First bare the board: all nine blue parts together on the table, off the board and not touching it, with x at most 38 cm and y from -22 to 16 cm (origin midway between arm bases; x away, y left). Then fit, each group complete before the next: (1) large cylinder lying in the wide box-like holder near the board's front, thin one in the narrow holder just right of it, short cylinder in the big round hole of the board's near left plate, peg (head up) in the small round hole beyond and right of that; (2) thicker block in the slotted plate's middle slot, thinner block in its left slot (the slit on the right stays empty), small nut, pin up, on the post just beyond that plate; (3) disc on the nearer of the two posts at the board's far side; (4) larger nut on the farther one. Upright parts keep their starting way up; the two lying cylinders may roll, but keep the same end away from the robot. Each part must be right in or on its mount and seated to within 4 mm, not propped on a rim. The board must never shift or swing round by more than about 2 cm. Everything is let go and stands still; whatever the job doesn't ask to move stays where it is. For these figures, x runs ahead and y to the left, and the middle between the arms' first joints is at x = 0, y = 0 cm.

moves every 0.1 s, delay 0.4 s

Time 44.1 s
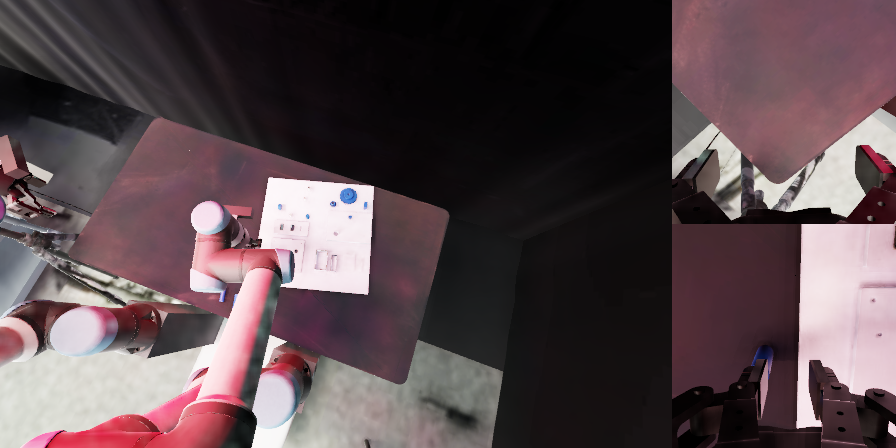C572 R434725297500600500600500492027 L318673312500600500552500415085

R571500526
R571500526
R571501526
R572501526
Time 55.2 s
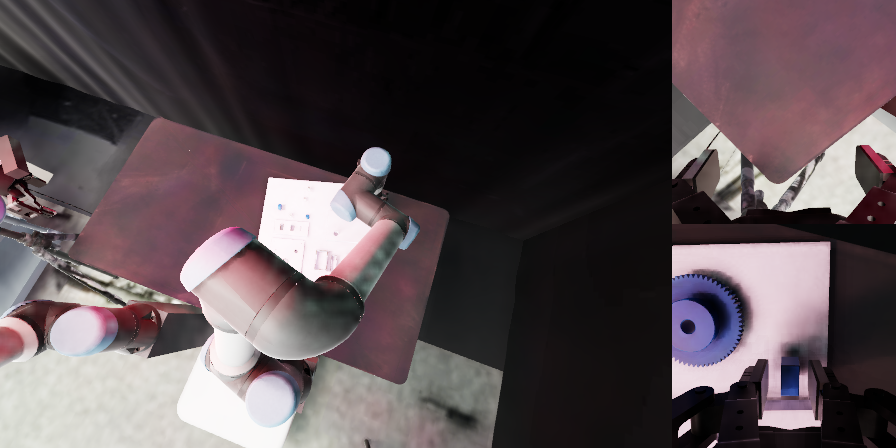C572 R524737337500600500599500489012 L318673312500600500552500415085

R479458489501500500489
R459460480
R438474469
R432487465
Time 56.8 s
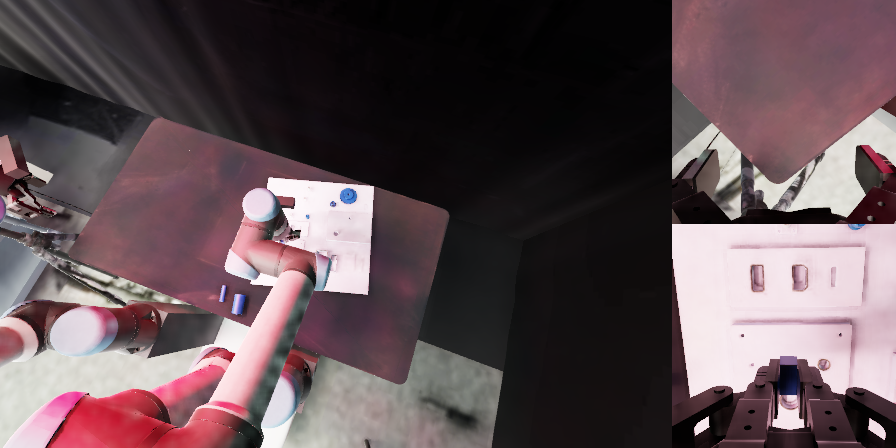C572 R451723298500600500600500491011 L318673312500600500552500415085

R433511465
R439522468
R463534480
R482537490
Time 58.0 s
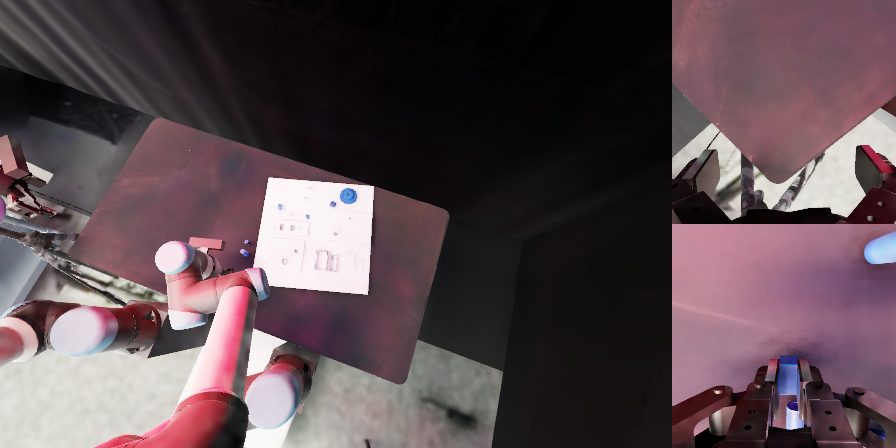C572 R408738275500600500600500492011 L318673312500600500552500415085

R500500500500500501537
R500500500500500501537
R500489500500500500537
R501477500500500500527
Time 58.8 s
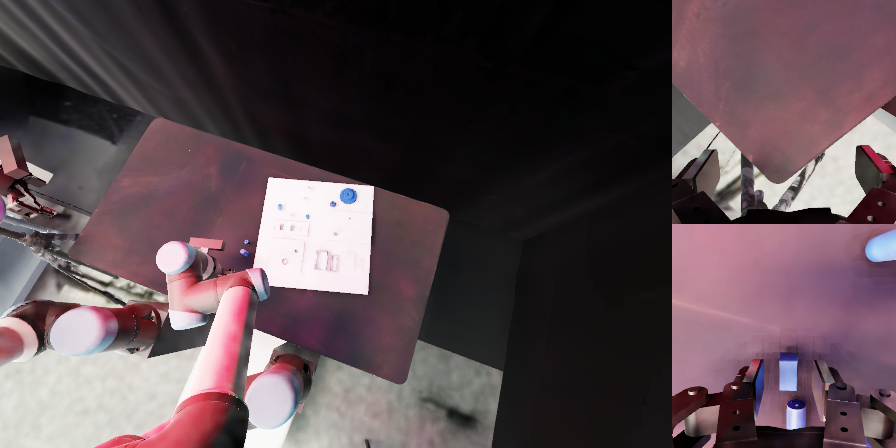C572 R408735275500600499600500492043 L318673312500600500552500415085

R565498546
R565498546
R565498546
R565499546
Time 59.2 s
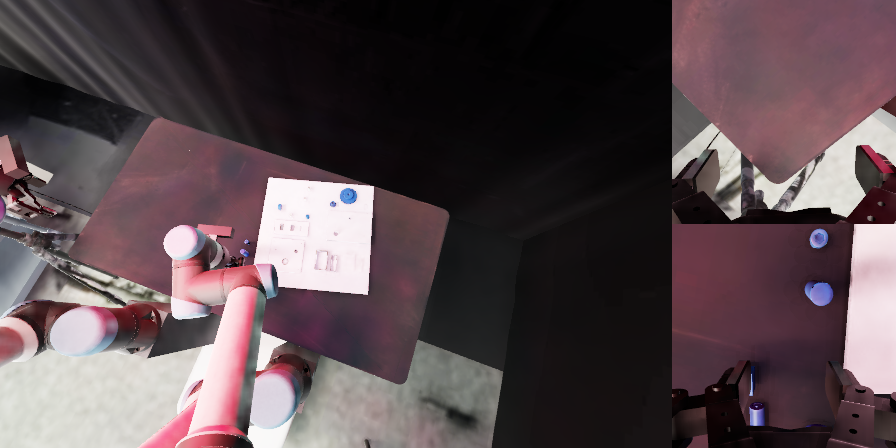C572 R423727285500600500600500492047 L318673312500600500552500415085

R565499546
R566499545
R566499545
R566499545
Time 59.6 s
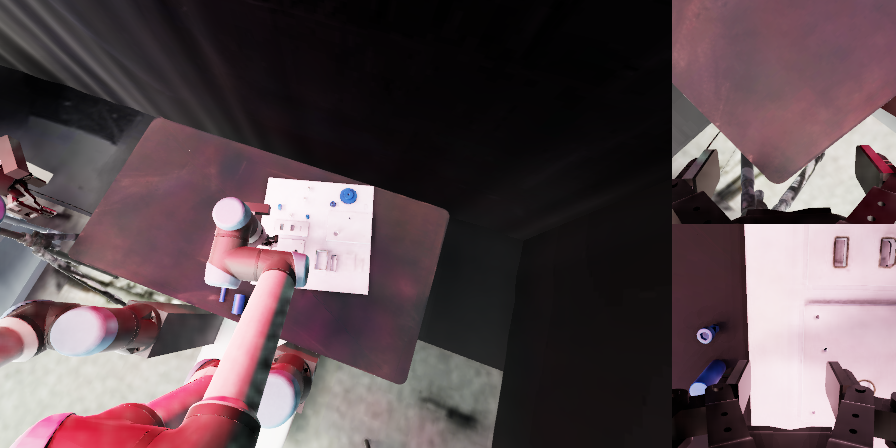C572 R446727302500600500600500492047 L318673312500600500552500415085

R565499545
R565499545
R566499545
R566500545
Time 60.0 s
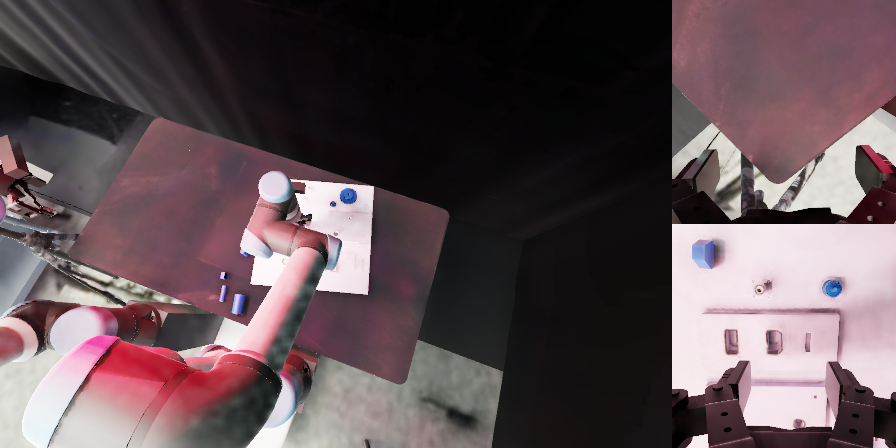C572 R470727318500600500600500492047 L318673312500600500552500415085

R562503541
R558506539
R540513526
R526518516
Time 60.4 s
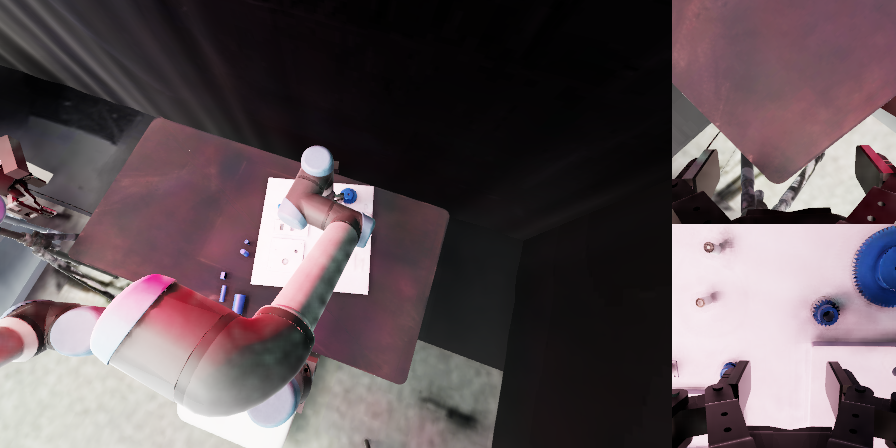C572 R494727335500600500600500492047 L318673312500600500552500415085

R510514505
R506505503
R502499501
R502499501
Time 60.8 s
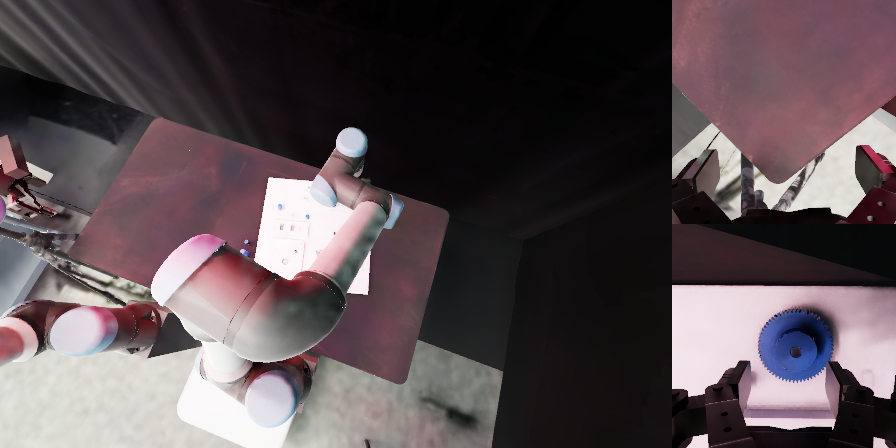C572 R509731346500600500600500492047 L318673312500600500552500415085

R502499501
hold
hold
hold
R498508500
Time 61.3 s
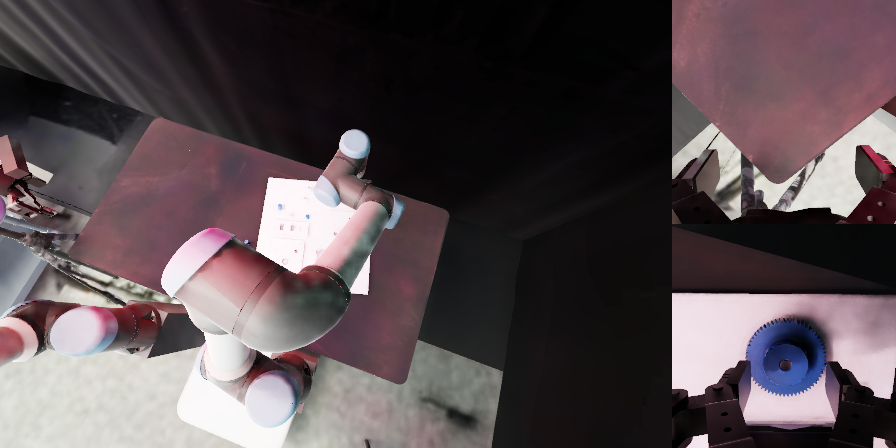C572 R510732346500600500600500492047 L318673312500600500552500415085

R496516500
R496517500
R497511500
R498505499
R498503499
R498502499
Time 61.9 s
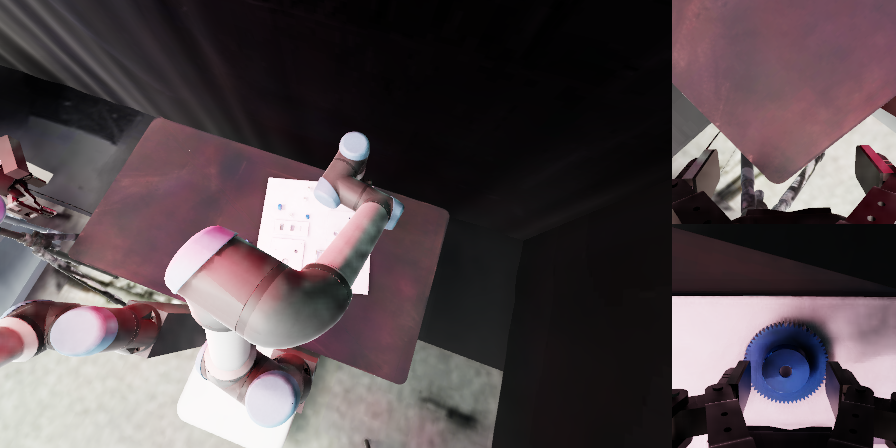C572 R510736347500600500600500492047 L318673312500600500552500415085

R498501499
R498501499
hold
hold
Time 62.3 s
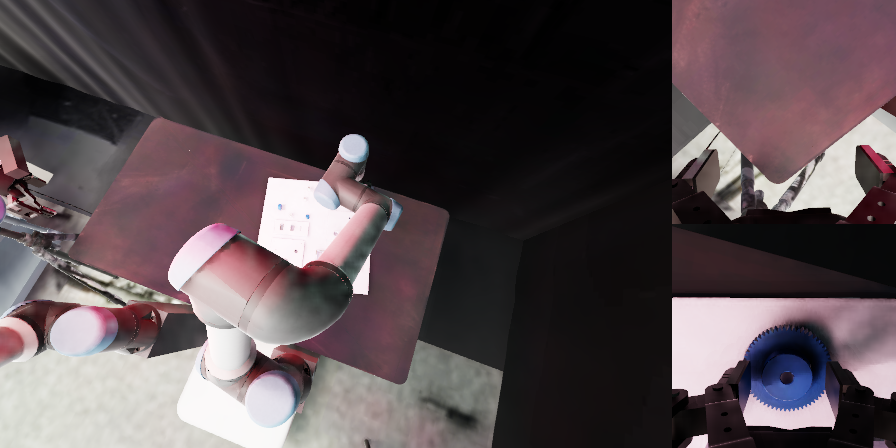C572 R510738346500600500600500492047 L318673312500600500552500415085

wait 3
R499499500500500500460
R500499500500500500460
R500499500500500500460
R500499501500500500467
R500485500500500500469
R499471500500500500469
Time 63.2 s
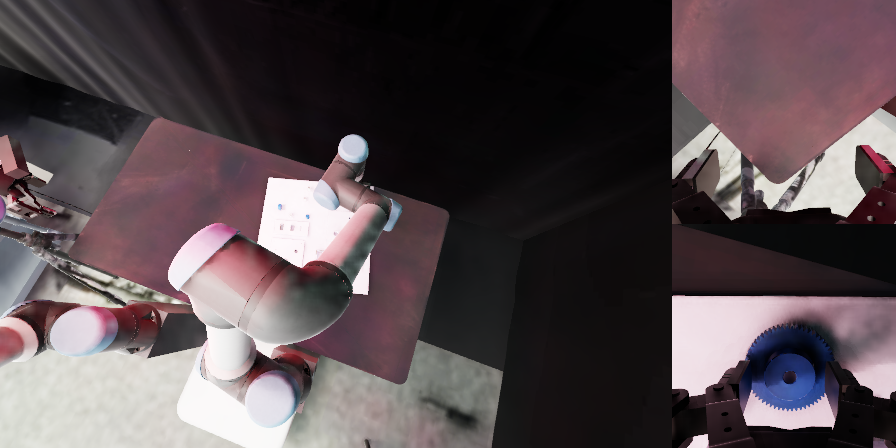C572 R509738346500600500600500492033 L318673312500600500552500415085

R483460491500500500469
R467458483
R447472473
R439487469
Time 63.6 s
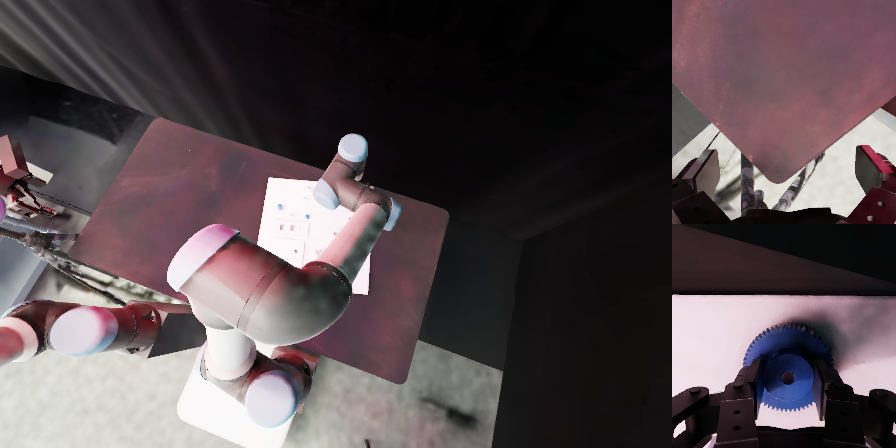C572 R509734346500600500600500492030 L318673312500600500552500415085

R433498465
R433497465
R433497465
R433498466
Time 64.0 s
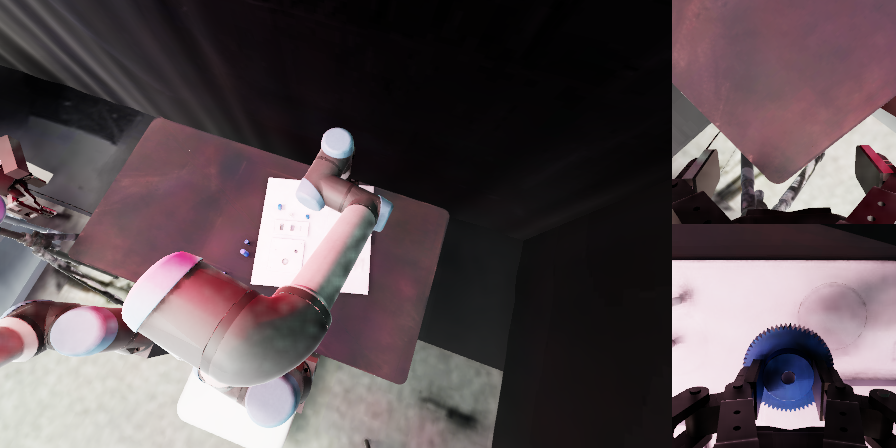C572 R493724337499600500600501492030 L318673312500600500552500415085

R434498466
R433498466
R433498465
R433499465
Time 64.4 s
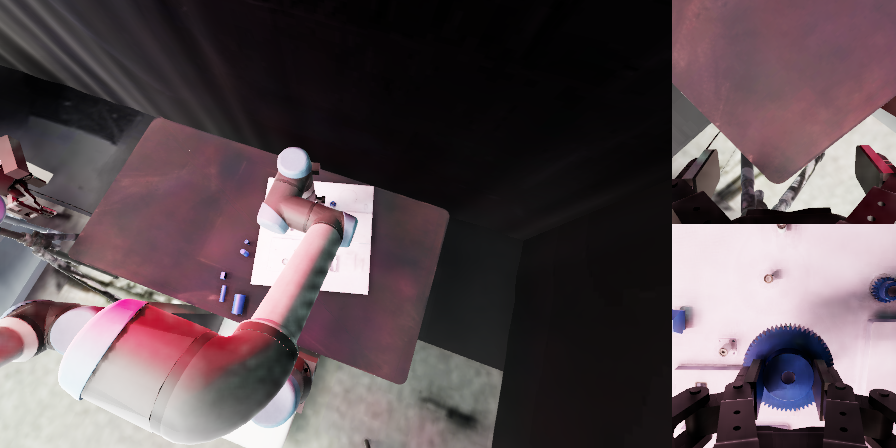C572 R468723324500600500600500492030 L318673312500600500552500415085

R434499465
R433499465
R433498465
R433499465
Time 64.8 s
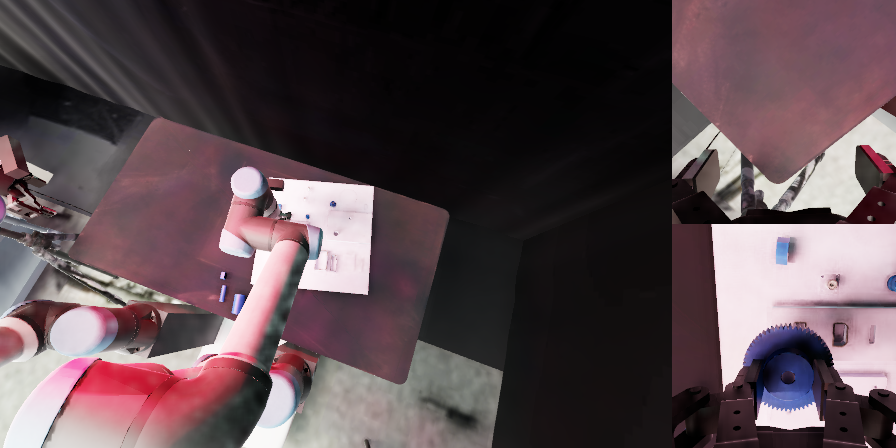C572 R443723311500600500600500492030 L318673312500600500552500415085

R441512469
R448525473
R470535484
R486535492
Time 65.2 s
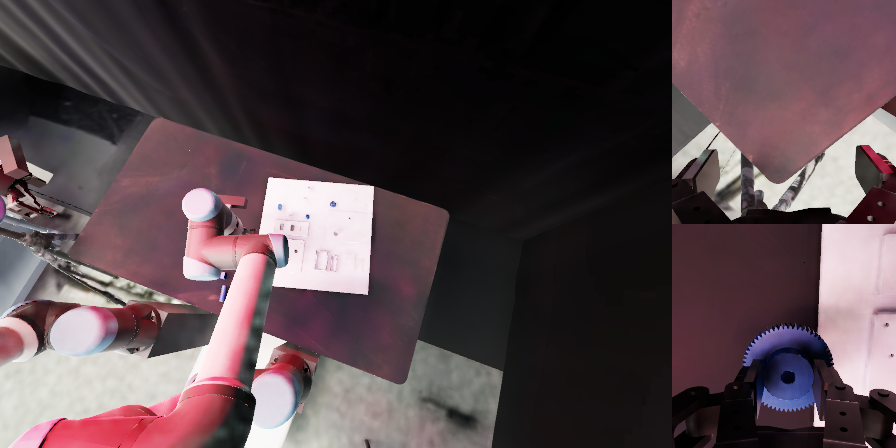C572 R419723298500600500600500492030 L318673312500600500552500415085

R499527498
R499518499
R500509500
R500506500
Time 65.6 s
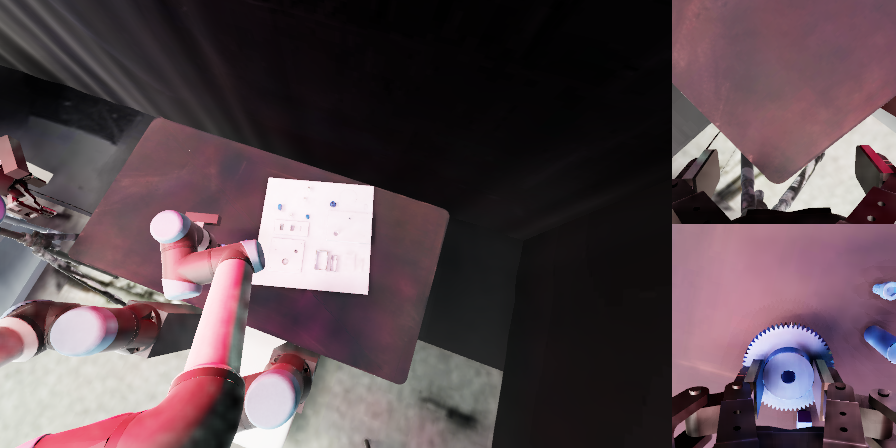C572 R406734291500600500600500492030 L318673312500600500552500415085

R501503500
hold
hold
hold
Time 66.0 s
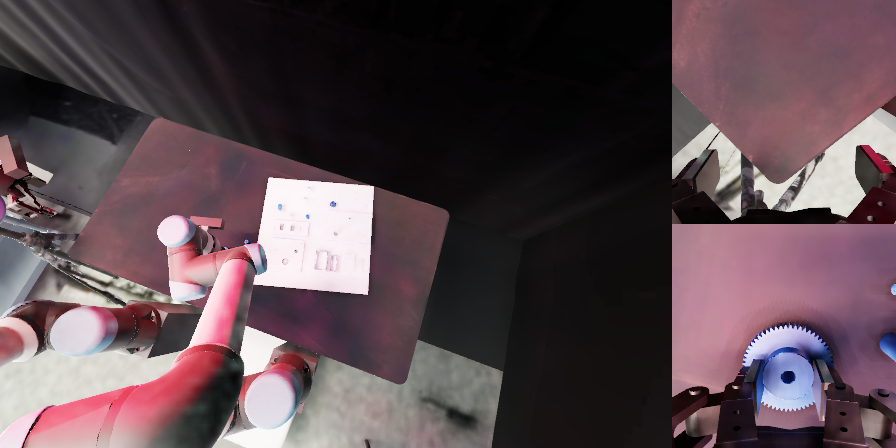C572 R405739291500600500600500492030 L318673312500600500552500415085

R500500500500500500514
R500500500500500500512
R501488500500500500512
R501476500500500500508
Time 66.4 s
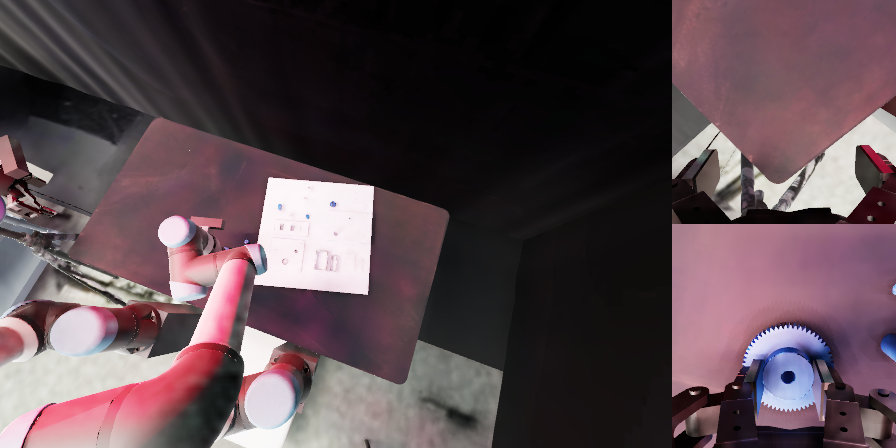C572 R405739291500600500600500492030 L318673312500600500552500415085

R519465510
R538463521
R560475533
R568488537
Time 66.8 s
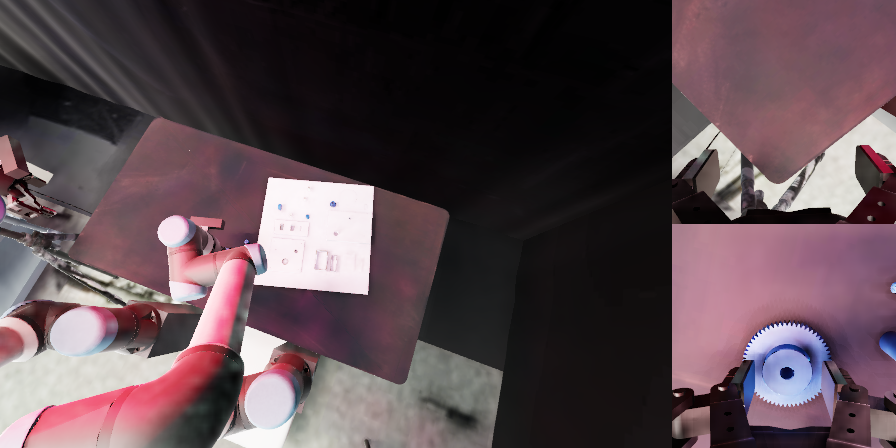C572 R406736290500600500600500492042 L318673312500600500552500415085

R573498539
R574498539
R574498539
R574498539
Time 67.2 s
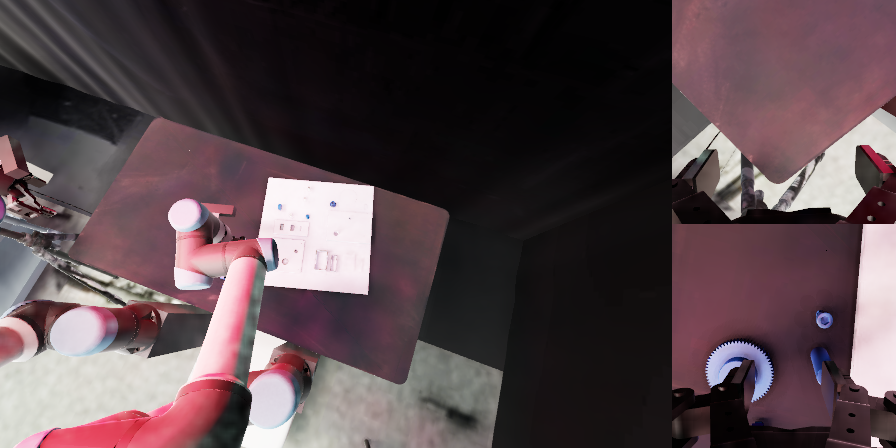C572 R423727300500600500600500492042 L318673312500600500552500415085

R573499539
R574499539
R574499539
R574499539
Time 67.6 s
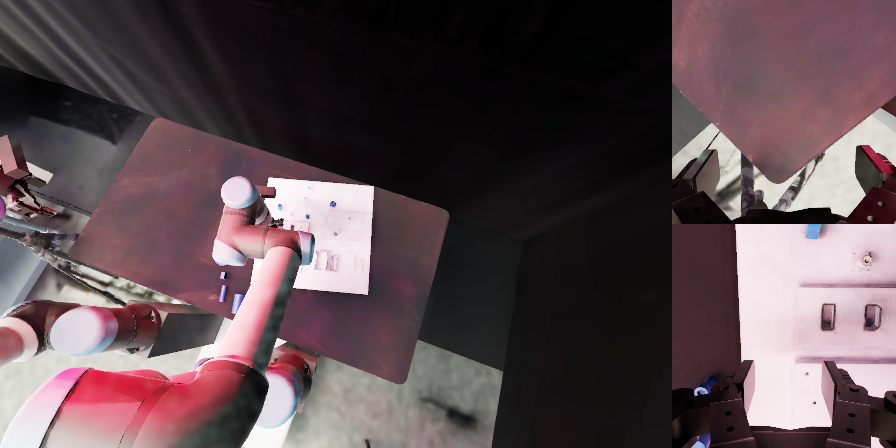C572 R450727314500600500600500492042 L318673312500600500552500415085

R570502536
R567504534
R548511524
R531518516
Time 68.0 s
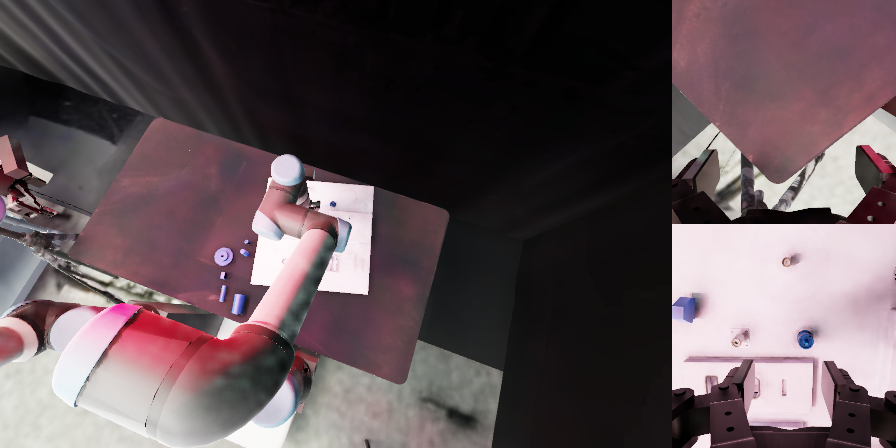C572 R477727328500600500600500492042 L318673312500600500552500415085

R512514506
R506505503
R501498501
R501498501
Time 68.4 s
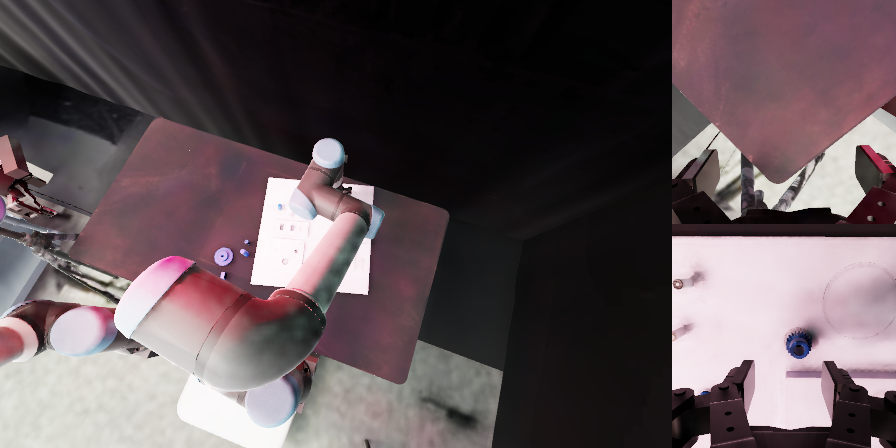C572 R495730338499600500600501492042 L318673312500600500552500415085

R501499501
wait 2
R499508500500500499487
R497516500500500499487
R497517499500500500487
R498512499
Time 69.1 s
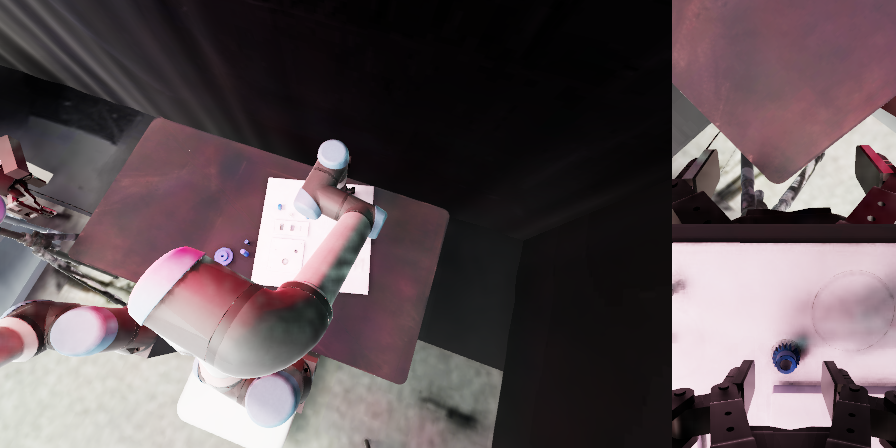C572 R497732338499600500600501492042 L318673312500600500552500415085

R499506499
R499504499
R499503499
R499503499
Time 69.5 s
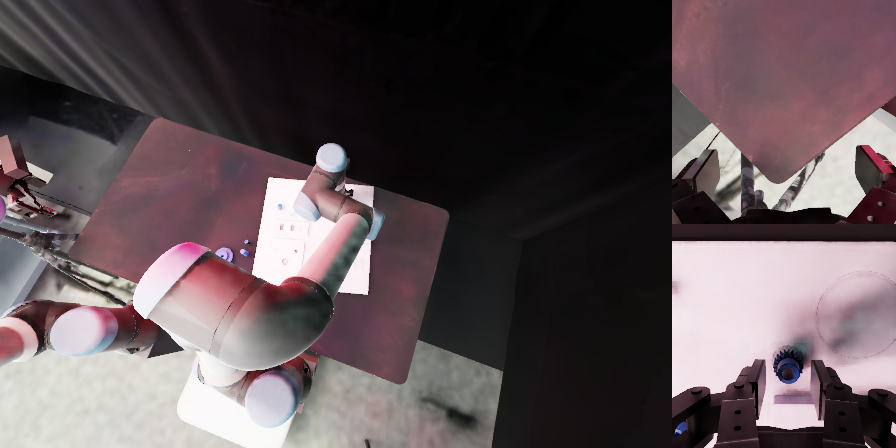C572 R496736339500600500600500492029 L318673312500600500552500415085

R499502499
hold
hold
hold
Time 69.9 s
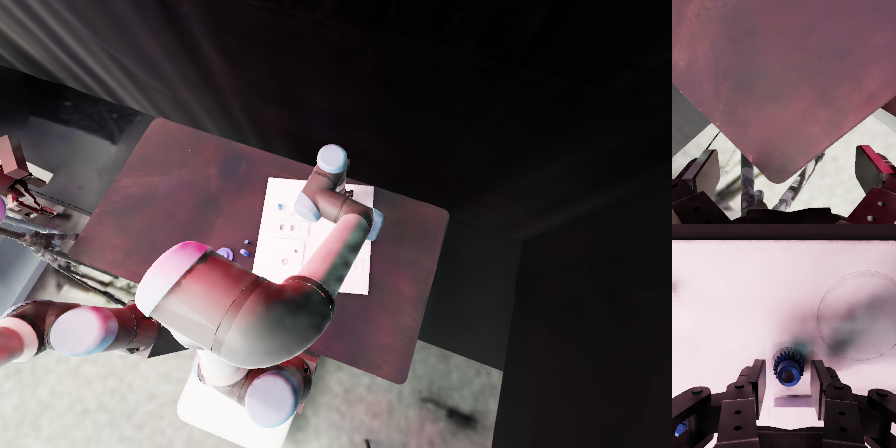C572 R496737339500600500600500492029 L318673312500600500552500415085

hold
R500500500500500500470
R500500500500500500470
R500499500500500500471
R500499500500500500485
R498484499500500500487
R496469499500500500487
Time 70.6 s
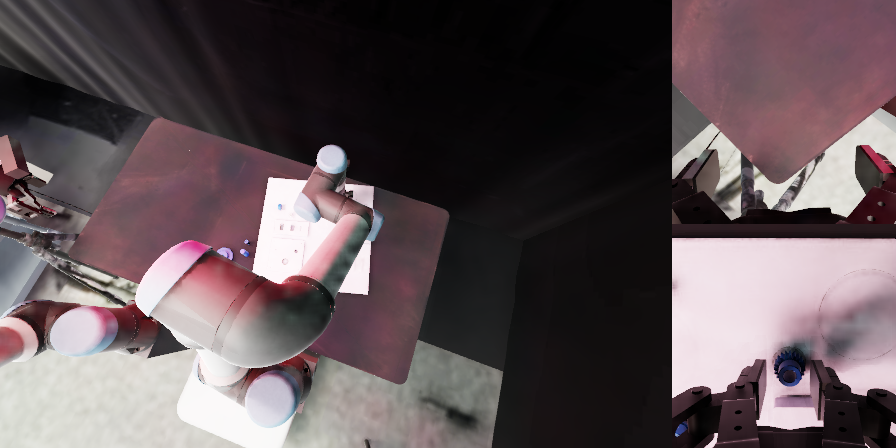C572 R496737338500600500600500492015 L318673312500600500552500415085

R470466490500500500487
R446475481
R427487474
R426493473
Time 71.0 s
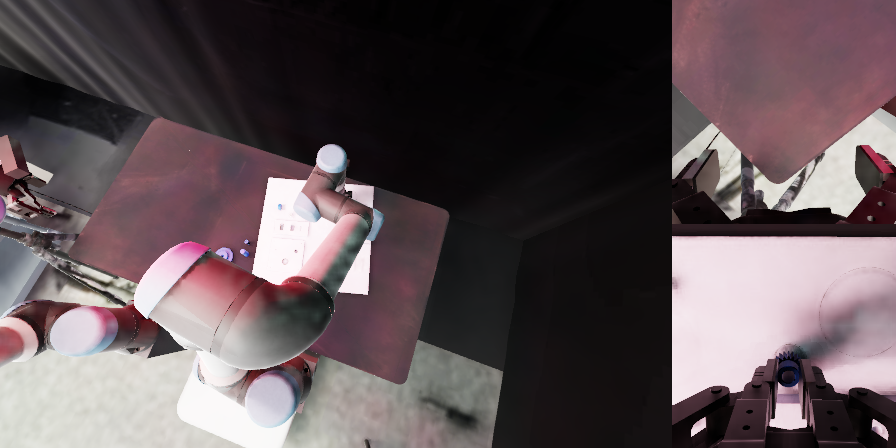C572 R495733338499600500600501492013 L318673312500600500552500415085

R424498473
R423497472
R423497473
R423497472
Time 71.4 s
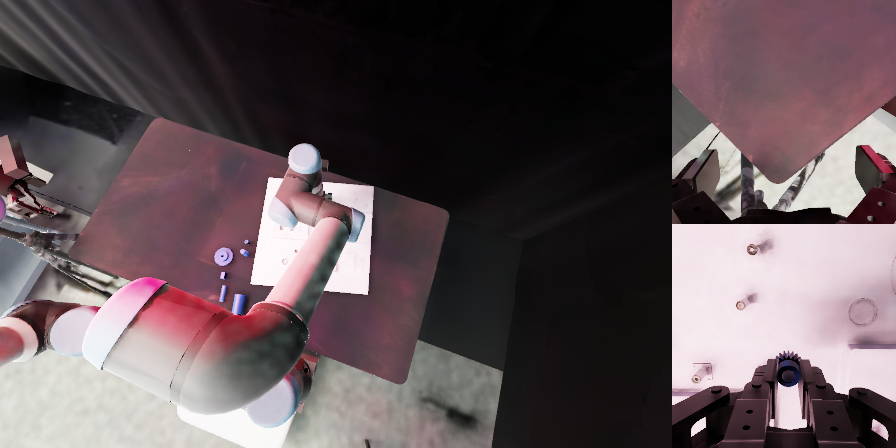C572 R473727329499600499600501492013 L318673312500600500552500415085

R424498472
R424498472
R427503473
R430508474
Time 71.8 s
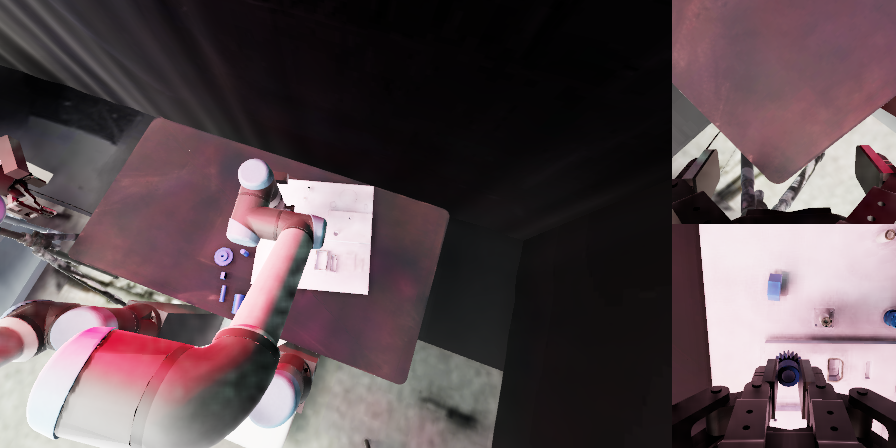C572 R444727319500600499600500492013 L318673312500600500552500415085

R453521482
R474531490
R494528497
R498519499
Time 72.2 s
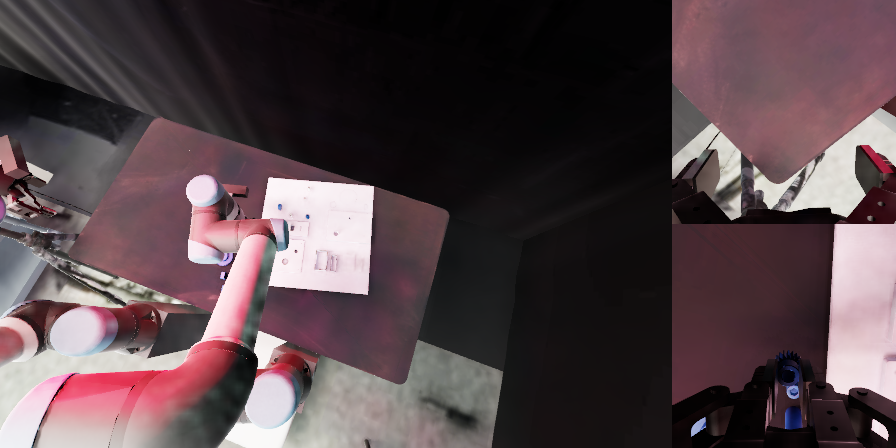C572 R417728309500600500600500492013 L318673312500600500552500415085

R500508500
R500506500
hold
hold
